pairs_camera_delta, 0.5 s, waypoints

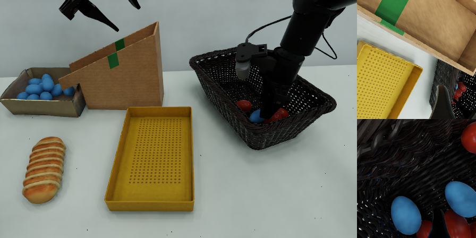R 188 -29 566, -12 73 67, 24 -64 73, 48. L -103 -193 481, 49 43 76, 69 -72 -4, 49. Camera 416, -2 -75 -66

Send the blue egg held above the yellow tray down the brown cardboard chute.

R: position x=-8 y=+24 z=+24 rotation rx=+0.7 ry=-0.4 rz=+0.7 grip=+1 | L: position x=+0 y=+0 z=+0 rotation rx=+0.0 ry=+0.0 rz=+0.1 grip=+1
